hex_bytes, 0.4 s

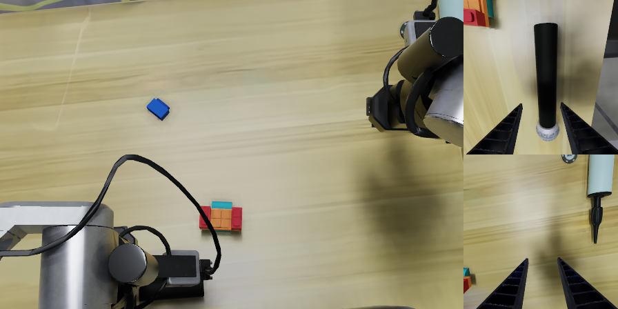R 232 741 251, 0 97 24, 100 0 -2, 44. L -149 816 42, 3 100 0, 6 0 -100, 57. Camera 892, 0 96 27, 100 0 0

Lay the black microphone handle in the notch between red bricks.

80080080080080080090878985083A7F77C67E670F
